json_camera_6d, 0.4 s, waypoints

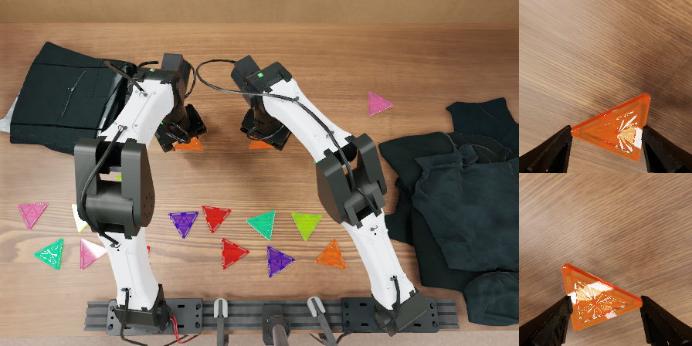R 18 -81 936, 1 34 94, 88 44 -17, 62. L -182 -77 932, 0 35 94, 87 -46 17, 62. Camera 899, 0 -32 -95
{"right": {"position": [0.018, -0.081, 0.936], "rotation": [0.472, -0.830, 0.299, 0.882, 0.440, -0.171], "gripper": 0.062}, "left": {"position": [-0.182, -0.077, 0.932], "rotation": [-0.495, -0.812, 0.309, 0.869, -0.465, 0.171], "gripper": 0.062}}

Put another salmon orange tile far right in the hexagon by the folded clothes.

{"right": {"position": [0.016, -0.089, 0.933], "rotation": [0.480, -0.830, 0.282, 0.877, 0.451, -0.164], "gripper": 0.056}, "left": {"position": [-0.186, -0.089, 0.934], "rotation": [-0.514, -0.808, 0.288, 0.858, -0.483, 0.176], "gripper": 0.056}}
